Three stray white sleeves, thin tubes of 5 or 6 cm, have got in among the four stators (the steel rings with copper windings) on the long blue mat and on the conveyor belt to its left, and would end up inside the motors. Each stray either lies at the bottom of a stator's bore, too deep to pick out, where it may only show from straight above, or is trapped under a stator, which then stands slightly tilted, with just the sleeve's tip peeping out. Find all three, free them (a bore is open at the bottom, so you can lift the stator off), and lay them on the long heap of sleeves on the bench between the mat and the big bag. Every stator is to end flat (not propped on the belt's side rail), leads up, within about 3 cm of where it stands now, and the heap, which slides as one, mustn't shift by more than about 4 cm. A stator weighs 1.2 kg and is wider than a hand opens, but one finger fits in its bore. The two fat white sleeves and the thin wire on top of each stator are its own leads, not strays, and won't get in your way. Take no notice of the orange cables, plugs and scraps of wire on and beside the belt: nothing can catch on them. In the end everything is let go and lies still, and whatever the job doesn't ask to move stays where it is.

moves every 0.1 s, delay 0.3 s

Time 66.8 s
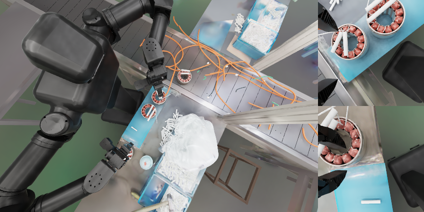C580 R448695211499600500562500578049e379600180 L497680312500600500463500593095e497606397

R500484500
R500484499
R501485500
R501486500
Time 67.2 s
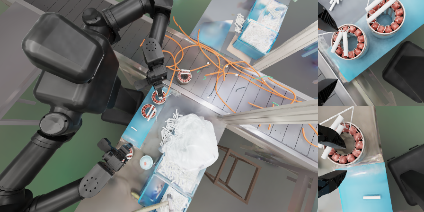C580 R448689211499600500562500578049e378599181 L497680312500600500463500593095e497606397

R500491500
R500497499
hold
hold
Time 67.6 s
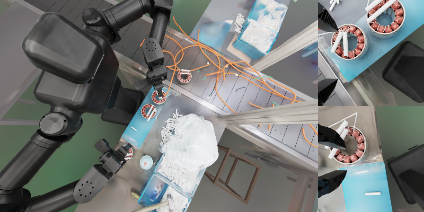C580 R448684210500600500562500578049e376599182 L497680312500600500463500593095e497606397

R501500502499499500500e503499499
R504503507497495501500e514499494
R507507516496489503500e529500489
R509510528496485503500e541505486
R510512539497483502500e546514487
